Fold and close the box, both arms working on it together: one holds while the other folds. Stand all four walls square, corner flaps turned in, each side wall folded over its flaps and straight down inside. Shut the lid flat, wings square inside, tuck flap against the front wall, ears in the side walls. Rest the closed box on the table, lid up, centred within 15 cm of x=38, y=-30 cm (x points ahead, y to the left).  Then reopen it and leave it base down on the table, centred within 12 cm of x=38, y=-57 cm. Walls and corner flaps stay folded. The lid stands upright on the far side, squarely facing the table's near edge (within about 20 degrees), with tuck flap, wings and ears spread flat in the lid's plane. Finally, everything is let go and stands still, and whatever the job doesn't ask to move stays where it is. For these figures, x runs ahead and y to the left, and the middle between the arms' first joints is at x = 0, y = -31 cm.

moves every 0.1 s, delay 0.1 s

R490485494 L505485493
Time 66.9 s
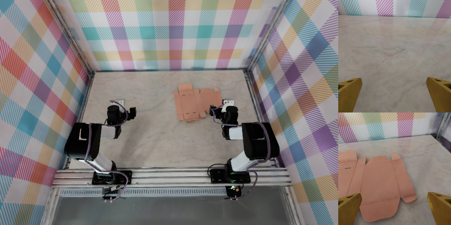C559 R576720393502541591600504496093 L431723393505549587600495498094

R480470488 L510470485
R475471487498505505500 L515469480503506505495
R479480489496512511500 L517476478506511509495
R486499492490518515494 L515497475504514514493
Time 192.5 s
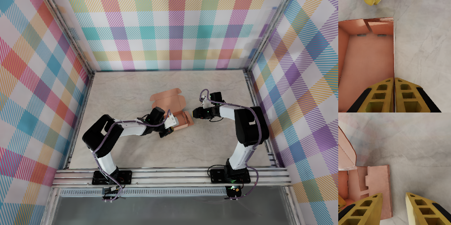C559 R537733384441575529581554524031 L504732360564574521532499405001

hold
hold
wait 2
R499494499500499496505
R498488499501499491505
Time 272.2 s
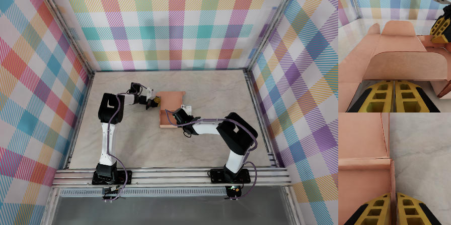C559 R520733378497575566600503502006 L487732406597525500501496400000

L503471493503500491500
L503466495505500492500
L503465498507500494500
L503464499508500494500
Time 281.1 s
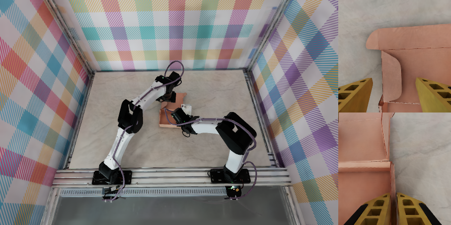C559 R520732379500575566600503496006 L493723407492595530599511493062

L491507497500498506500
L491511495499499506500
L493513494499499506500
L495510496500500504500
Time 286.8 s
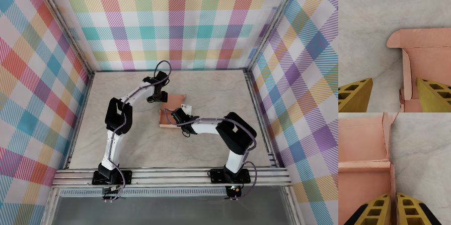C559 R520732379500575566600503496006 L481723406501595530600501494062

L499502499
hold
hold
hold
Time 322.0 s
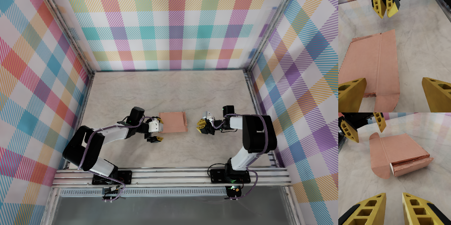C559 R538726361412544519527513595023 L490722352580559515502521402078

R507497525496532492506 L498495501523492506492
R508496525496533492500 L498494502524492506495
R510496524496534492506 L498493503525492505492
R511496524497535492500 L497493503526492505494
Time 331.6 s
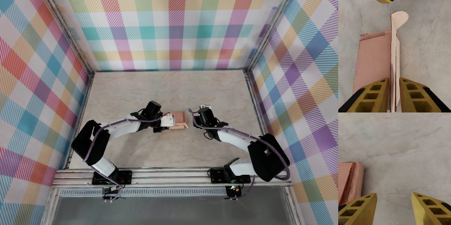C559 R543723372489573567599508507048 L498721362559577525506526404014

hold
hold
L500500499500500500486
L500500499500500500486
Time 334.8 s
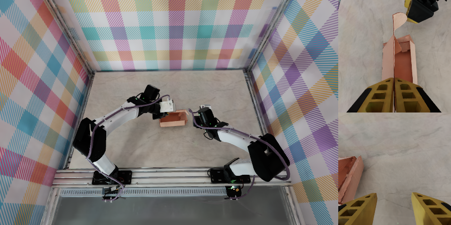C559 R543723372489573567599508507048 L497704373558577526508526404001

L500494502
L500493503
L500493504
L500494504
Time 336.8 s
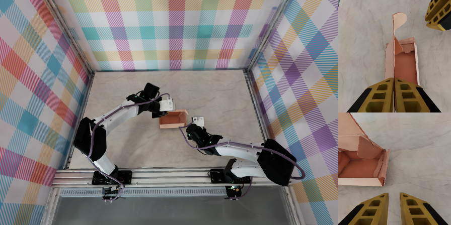C559 R528721358485563576599508512011 L497703374558577524505526404001

R459490515507506508490
R459491515507506508493
R473496515506506506500
R486501514505506505500
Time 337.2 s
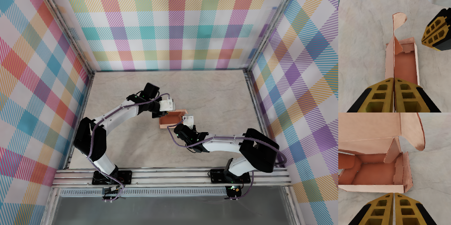C559 R514720362483560578599512511000 L497703374558577524505526404001

R495503514504506504500
R497504514504505503500
R497505512504504503500 L500499502
R499506510504504503500 L500498504
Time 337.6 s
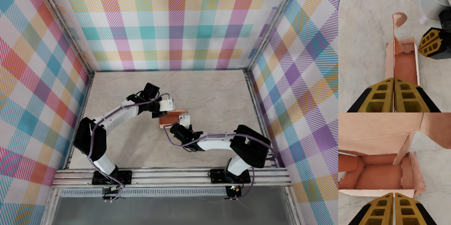C559 R512723363484560579599513511000 L497703374558577524505526404001

R500507508504504503500 L500498505499500500500
R502509506503504502500 L499498505
R504512504503504502500 L497499504
R505514503502504501500 L497500502497500500500
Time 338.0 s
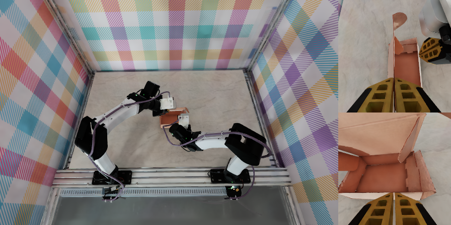C559 R510724365483558579598515510000 L498701376559577525506527404001

R507512503502504500500 L497500499497501500500
R509510501502504500500 L498501498
R510508501502504500500 L498499505496501500500
R510508500501504500500 L498496513494501500500
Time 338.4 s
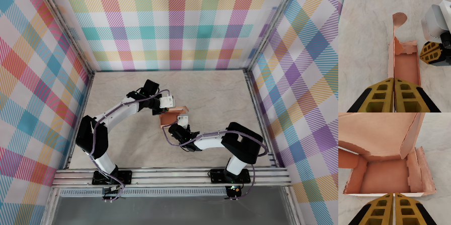C559 R510725365482557580598516511000 L497701378559577524506525403001

R511508500501504499500 L497496517493501500500
R511508500501504499500 L496499513491501500500
R510507500501503499500 L496503506490502500500
R506504501 L496504503489503501500
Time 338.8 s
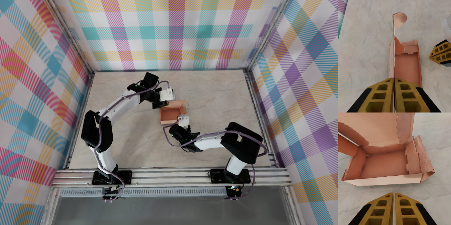C559 R511727365483557580598516509000 L497698386559577523508522403001

R503501502 L496505503489503500500
L496504504489502500500
L496505504489502500500
L497506504489502500500
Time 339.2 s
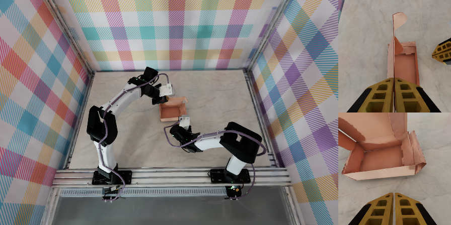C559 R512727366485556581598516508000 L497698391560578517508515401001

L497507503489502500500
L496508500488502500500
L496508498488502500500
L497507494490502500500
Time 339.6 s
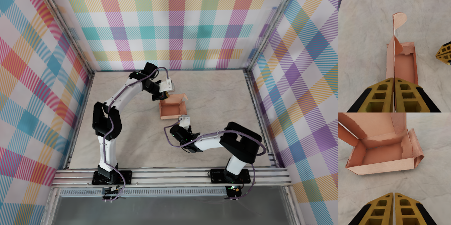C559 R512727365485556581598516508000 L497699395560579512508509401001

L497507494491502500500
L497507495491502500500
L498506498491502500500
L497507499490502500500
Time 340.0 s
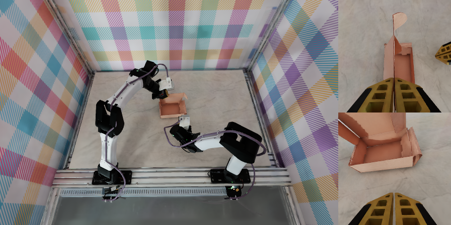C559 R512727365485556581598516508000 L496699398561579508508504400001

L497507495491502500500
L497507491492502500500
L497506488493501501500
L498505489494501500500
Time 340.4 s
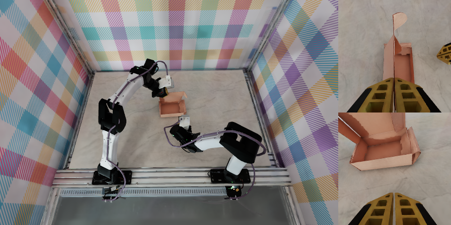C559 R512727365485556581598516508000 L496700399561579506507501400001

L498505490495501500500
L499505491495501500500
L499505492495501500500
L498505493496501501500
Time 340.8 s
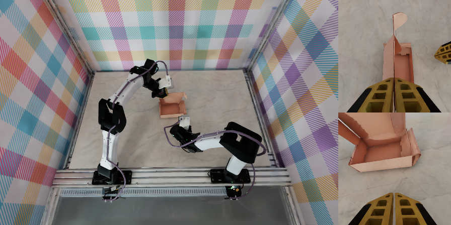C559 R512727365485556581598516508000 L496700397561579503507499400001

L499504495
L499503498
L500503500
L500503501
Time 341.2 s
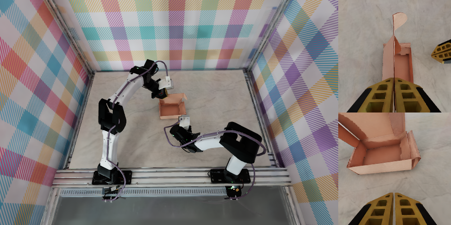C559 R512727365485556581598516508000 L496700396561579501506497400001

L500502501
L500502502
L500502502
L500502502
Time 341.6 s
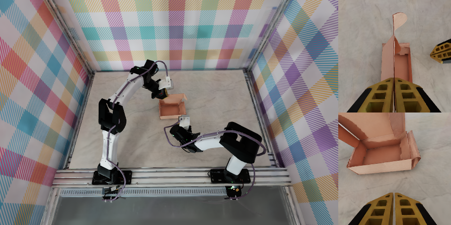C559 R512727365485556581598516508000 L496700396561579501506496400001

L499501502
hold
L499498501
L499498501
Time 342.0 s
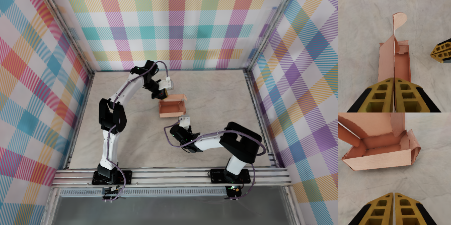C559 R512727365485556581598516508000 L496701396561579500506495400001

L499498501
L499498501
L499498501
L499498501
L499498501
L499498501
L500498501
L500498500
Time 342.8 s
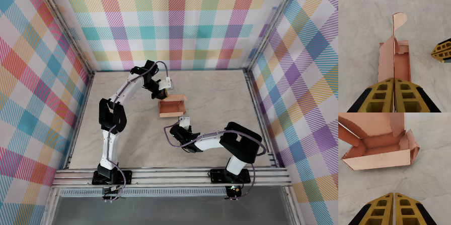C559 R512727365485556581598516508000 L496701396560580501506496400001

L500497500
L500498500
L501498500
L501498500
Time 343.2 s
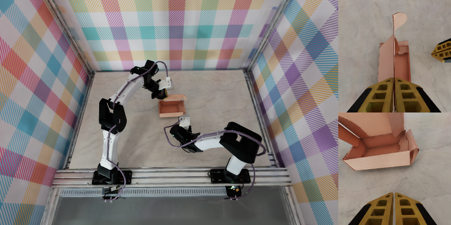C559 R512727365485556581598516508000 L496701396560580501506496400001

L500498500
hold
hold
hold
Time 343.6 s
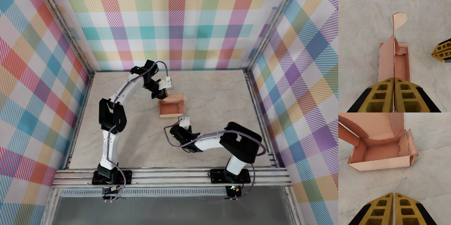C559 R512727365485556581598516508000 L496701397560580501506496400001

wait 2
R499494509499500499500
R498488518499500498500
R496481527499499497500
R489474532500498498500
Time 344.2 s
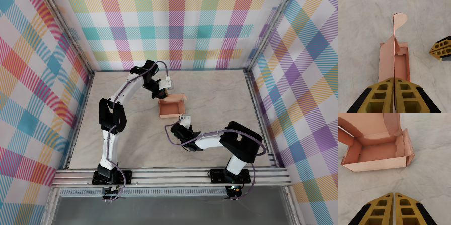C559 R514727369488559580599514505000 L496701397560580501506496400001

R487480534500497498500
R488490533499496498500
R490496524499496498500
R490496522500496499500
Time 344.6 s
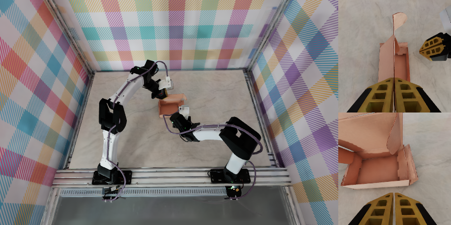C559 R513724378489560579599512505000 L496701397560580501506496400001

R487492521501496501500
R486489523502497502500
R487488522502498502500
R488488516502498502500
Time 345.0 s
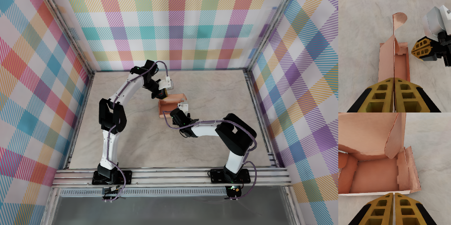C559 R512726383489562578599511506000 L496701397560580501506496400001

R489491511502498502500
R491495508502498502500
R491497508502498502500
R491497508503498502500
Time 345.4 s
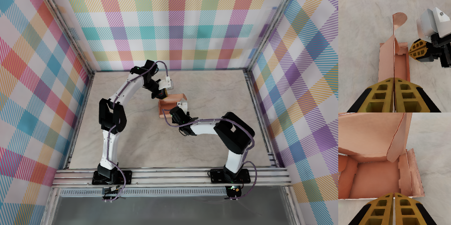C559 R512726385489563577599510506000 L496701397560580501506496400001

R491496508504498503500
R490495509505499503500
R490493509505499504500
R491492508504499504500
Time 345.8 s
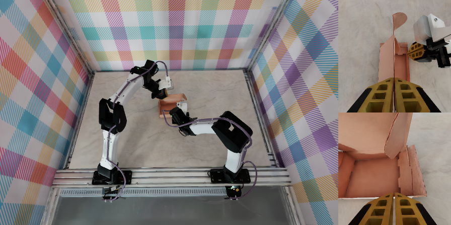C559 R512729385489563576599509507000 L496701397560580501506496400001

R492490507505499504500
R492489507504499504500
R492489507504499503500
R493490507504499503500
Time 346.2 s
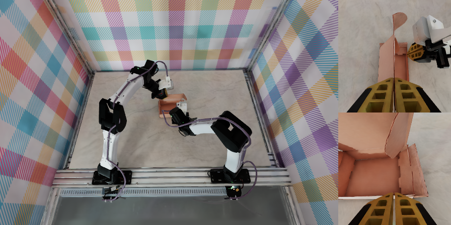C559 R511729385488563577599510507000 L496701397560580501506496400001

R493491506504499503500
R494492506503499503500
R495494504
R497496503
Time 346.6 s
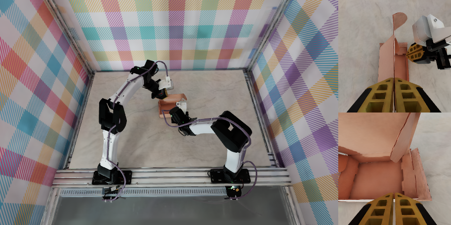C559 R510728386486561578599512508000 L496701397560580501506496400001

R498497502
R498497502
R498498501
hold
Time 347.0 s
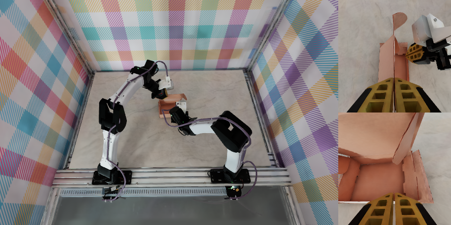C559 R509727387486560579599512509000 L496701397560580501506496400001

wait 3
R500502499
R501504499
R501505499
R500505500
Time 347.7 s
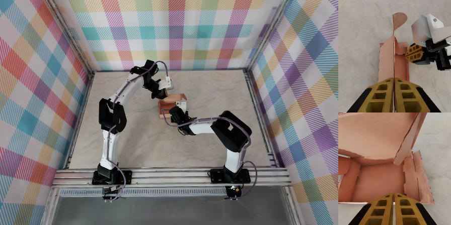C559 R509727387486560578599512509000 L496701397560580501506496400001

R500505500
R501506499
R501506499
R502507498
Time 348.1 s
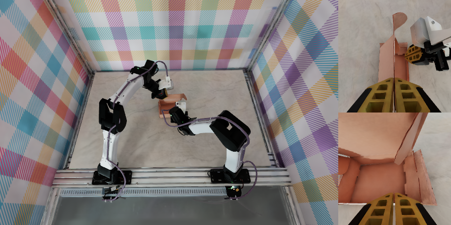C559 R509728387485560579599513509000 L496701397560580501506496400001

R502509498
R503510497
R504510496
R504510495
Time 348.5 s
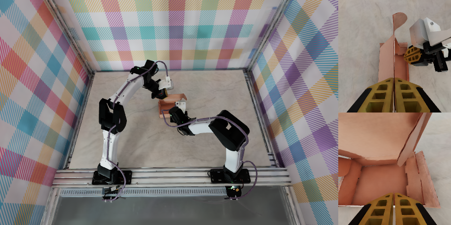C559 R508728388485559580599514509000 L496701397560580501506496400001

R505510495
R505510495498501498500
R505510495498501497500
R505510495498501497500
R506510495498501497500
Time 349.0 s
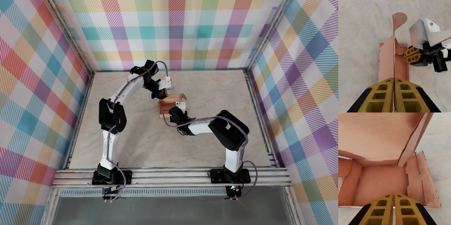C559 R508728388484558580599514509000 L496701397560580501506496400001

R500500500500500500500
hold
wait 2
R500501500 L500499502
R500502500 L500499505
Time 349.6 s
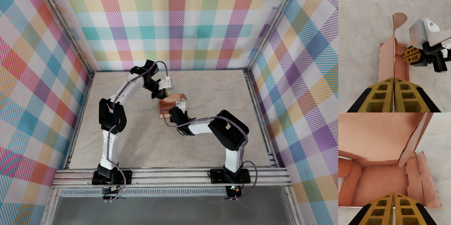C559 R508728388484558580599515509000 L496701397560580501506496400001

R500502500 L500498510501500500500
R500502499 L499500514502500500500
R500502499 L500505516
R500503499 L501512516500501501500
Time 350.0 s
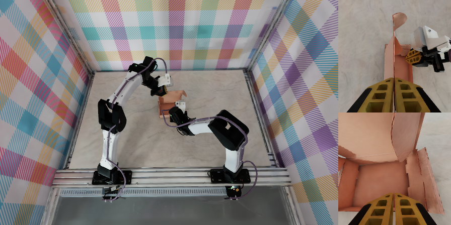C559 R508728389484558580598515509000 L495695399561579505507500400001

R500503499 L501515517
R500502499 L501516517500501501500
R501502499 L501515518501501501500
L500515518
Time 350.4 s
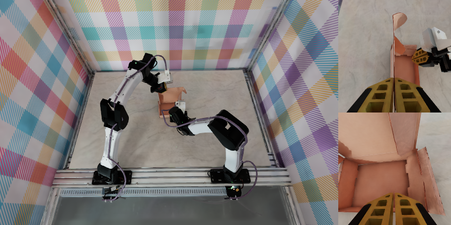C559 R508728389484558580599515509000 L495695404561579507507503400001

R501502499 L500516519501501501500
L500518519501501501500
R500502499 L501520518501501501500
L501520518
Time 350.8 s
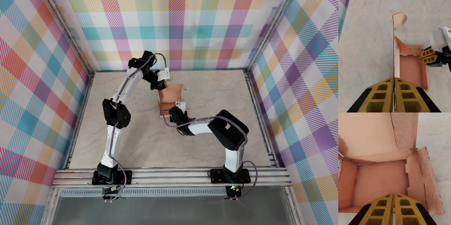C559 R508728389484558580599515509000 L494694409561579509507506400001

L501519515
L501520513500501501500
L501521510
L501521510
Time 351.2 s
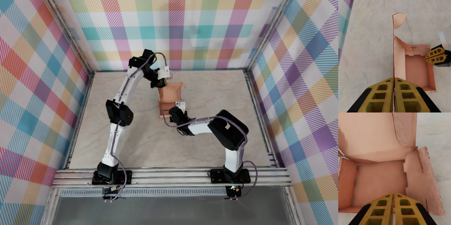C559 R508728389484558580599515509000 L494695412560579511507509401001

L501522513500501501500
L500523513
L500523513500501501500
L501522511
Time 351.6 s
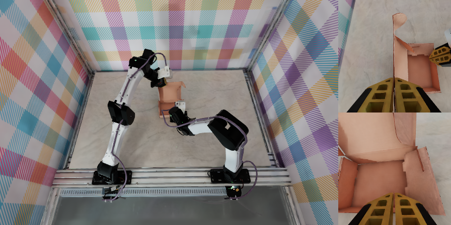C559 R508728389484558580599515509000 L494696415560579513507511401001

L501520509
L501519508
L501519508
L501519508
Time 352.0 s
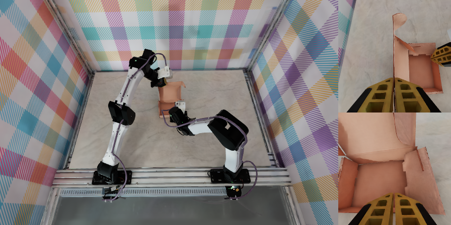C559 R508728389484558580599515509000 L494696415560579513507511401001

L500520508
L501518507
L500512505
L500505503
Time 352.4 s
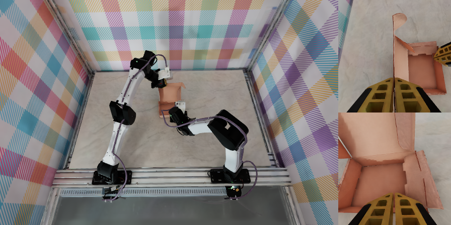C559 R508728389484558580599515509000 L494700417560579512507511401001

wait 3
R501500501 L500502500
R500500503 L500502500
R500499504
R499499505
R499497505
R499495505
